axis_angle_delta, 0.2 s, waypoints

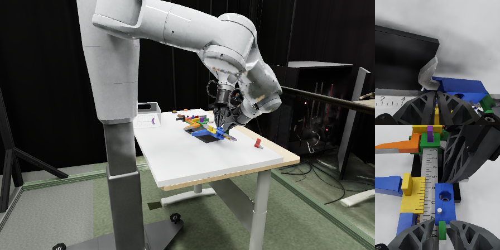R 423 -42 81, -12 72 -68, 98 19 2, 18. L 417 35 74, -35 -37 -86, 49 -86 16, 0. Camera -75 -883 422, 33 89 -32, 94 -35 0

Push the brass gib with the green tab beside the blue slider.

right position: 0.1 -1.0 0.9; rotation: 0.13 0.26 0.96 0.3; gripper: 1.9
left position: -0.1 1.4 1.3; rotation: 0.12 -0.48 -0.87 0.2
